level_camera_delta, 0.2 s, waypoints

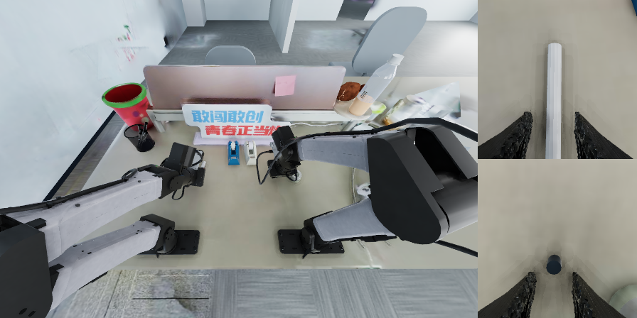R 160 553 317, -4 97 22, 99 0 15, 36. L -166 535 301, 8 84 53, 99 0 -15, 41. Camera 567, 0 81 58, 100 0 0

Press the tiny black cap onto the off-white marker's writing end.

R498496514509501501499 L498515490497499501499
